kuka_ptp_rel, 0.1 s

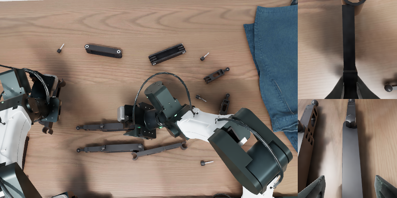R joints 41 112 51 10 -38 -37, 255 101 35, -1 79 -61, 100 1 -1, 52. L joints 17 87 50 -35 9 27, 307 325 84, 36 -4 -93, -16 -99 -2, 11. Camera 30 19 907, 34 1 -94, -2 -100 -2

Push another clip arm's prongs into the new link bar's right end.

R: PTP_REL {A1 -0.22, A2 -1.72, A3 0.43, A4 -1.53, A5 -0.12, A6 -0.14}
R: GRIP(52.4)
L: PTP_REL {A1 -2.43, A2 -0.99, A3 0.04, A4 -1.72, A5 -0.05, A6 0.30}
L: GRIP(0.0)
